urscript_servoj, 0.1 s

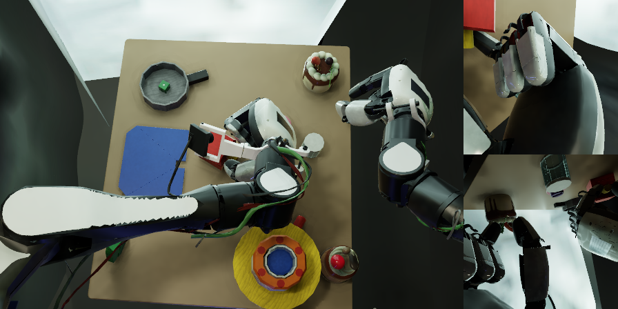R joints -29 -64 67 -82 -51 83, 548 -197 69, 56 76 -34, -77 63 13, 18, tips 44 95 64, 45 52 70, 22 75 5, 35 74 -9, 46 75 -28. L joints 19 -108 77 67 65 13, 444 -7 24, -23 7 -97, 93 -29 -24, 14, tips 40 -93 70, 39 -53 72, 22 -73 14, 36 -74 -2, 50 -73 -16. Camera 174 10 870, 31 -1 -95, 5 -100 3
servoj([-0.5010, -1.1171, 1.1703, -1.4354, -0.8879, 1.4402]) # right
rq_move(207) # right
set_thumb([0.044, 0.095, 0.064]) # right
set_index([0.045, 0.052, 0.070]) # right
set_middle([0.022, 0.075, 0.005]) # right
set_ring([0.035, 0.074, -0.009]) # right
set_little([0.046, 0.075, -0.028]) # right
servoj([0.3254, -1.8766, 1.3434, 1.1773, 1.1428, 0.2327]) # left
rq_move(218) # left
set_thumb([0.040, -0.093, 0.070]) # left
set_index([0.039, -0.053, 0.072]) # left
set_middle([0.022, -0.073, 0.014]) # left
set_ring([0.036, -0.074, -0.002]) # left
set_little([0.050, -0.073, -0.016]) # left

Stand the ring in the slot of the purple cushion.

rq_move(190) # right
set_thumb([0.044, 0.094, 0.064]) # right
servoj([0.2722, -1.7655, 1.3052, 1.0436, 1.0289, 0.2022]) # left
rq_move(255) # left
